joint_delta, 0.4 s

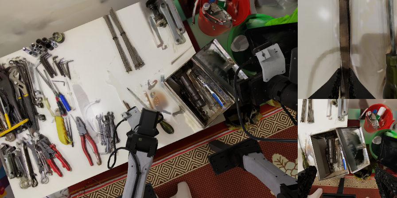R joints -13 78 99 -84 -7 -13, 279 -268 301, 47 2 -88, 3 -100 0, 94. L joints -36 95 55 -43 -6 -45, 252 70 24, 15 2 -99, 15 -99 0, 15. Camera 295 22 874, 6 -3 -100, -40 -92 0

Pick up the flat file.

L498482503502478489485
